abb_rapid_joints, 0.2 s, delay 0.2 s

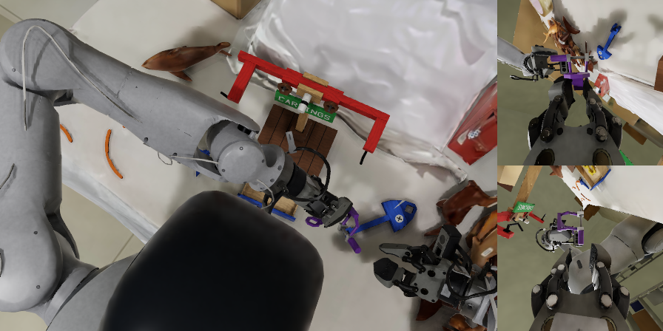R joints -57 -16 49 -99 71 37 69, 312 -188 199, -11 96 -27, -70 -27 -66, 34. L joints -11 -53 18 -117 130 -17 9, 343 -80 203, 15 -79 -60, 42 60 -68, 14. Camera 122 -30 1221, 19 12 -97, 54 -84 0
T_ROB_R: MoveAbsJ [-57.0,-16.1,49.0,-99.3,71.0,37.1,69.0], vmax, fine, tool0;
T_ROB_R: g_MoveTo 34.0;
T_ROB_L: MoveAbsJ [-10.9,-52.9,18.4,-117.3,130.0,-16.7,9.1], vmax, fine, tool0;
T_ROB_L: g_MoveTo 14.2;

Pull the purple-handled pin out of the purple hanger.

T_ROB_R: MoveAbsJ [-57.4,-19.3,48.1,-103.4,72.7,38.8,61.9], vmax, fine, tool0;
T_ROB_R: g_MoveTo 32.6;
T_ROB_L: g_MoveTo 0.0;
